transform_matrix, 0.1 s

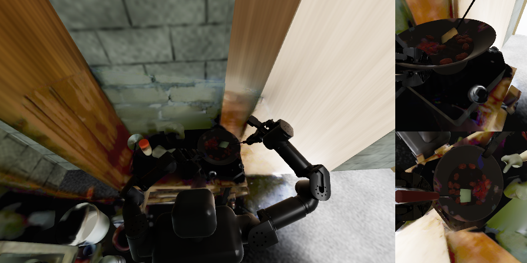R 480 -381 340, 29 31 -91, 79 -62 4, 17. L 488 -82 194, 35 -62 -70, -34 62 -71, 6. Camera -65 -17 1179, 62 -4 -78, -10 -99 -3
right matrix: 0.549 0.785 0.285 0.480 0.723 -0.618 0.309 -0.381 0.419 0.036 -0.907 0.340; gripper: 0.017
left matrix: -0.874 -0.340 0.347 0.488 -0.486 0.617 -0.619 -0.082 -0.004 -0.710 -0.705 0.194; gripper: 0.006

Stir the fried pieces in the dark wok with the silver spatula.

right matrix: 0.551 0.785 0.283 0.468 0.723 -0.618 0.307 -0.389 0.416 0.035 -0.909 0.339; gripper: 0.000
left matrix: -0.874 -0.340 0.349 0.488 -0.487 0.617 -0.619 -0.082 -0.005 -0.710 -0.704 0.194; gripper: 0.000
